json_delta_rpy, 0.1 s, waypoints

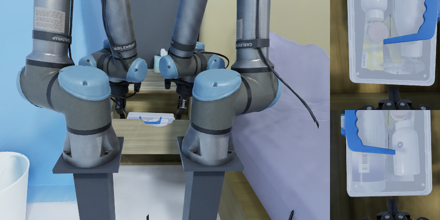R 334 -124 -56, 3 16 -99, 100 -8 2, 0. L 344 114 -55, 10 -8 -99, -99 6 -11, 0. Camera -564 15 376, 91 -8 -40, -7 -100 4

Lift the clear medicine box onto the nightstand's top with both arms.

{"right": {"position": {"x": -1.4, "y": 0.9, "z": -16.2}, "rotation": {"roll": -0.1, "pitch": -0.2, "yaw": -0.8}}, "left": {"position": {"x": -0.1, "y": -0.1, "z": -15.8}, "rotation": {"roll": 0.2, "pitch": 0.0, "yaw": 0.0}, "grip": 0.00}}
